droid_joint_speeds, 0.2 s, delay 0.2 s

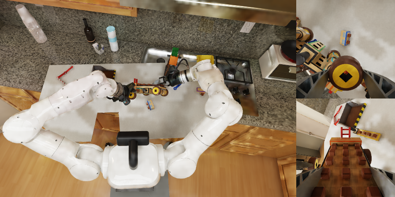R joints -126 56 94 -80 131 41 73, 446 -128 228, 4 86 -50, 38 -48 -79, 78. L joints -63 -43 34 -117 -36 -3 -59, 375 27 241, 31 -38 -87, -40 78 -48, 51. Camera -117 -39 1085, 48 -3 -88, -3 -100 2

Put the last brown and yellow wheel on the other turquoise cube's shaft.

[0.00, 0.00, 0.00, 0.00, 0.00, 0.00, 0.00, 0.58, 0.06, 0.05, 0.02, -0.05, 0.07, 0.06, 0.19, 0.88]
